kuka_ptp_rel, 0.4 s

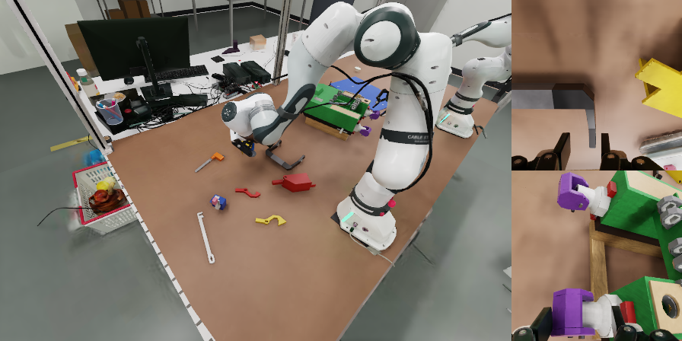R joints 142 23 -80 -148 131 152 -163, 278 -78 118, 22 67 -71, 88 18 44, 58. L joints 9 20 12 -129 -51 120 -35, 482 568 74, 5 -65 -76, 100 8 0, 32. Camera -50 1170 752, 47 -48 -74, -66 -75 7

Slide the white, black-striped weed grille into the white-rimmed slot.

R: PTP_REL {A1 3.11, A2 6.68, A3 -0.90, A4 -1.96, A5 1.76, A6 -4.99, A7 3.72}
R: GRIP(57.9)
L: GRIP(32.1)
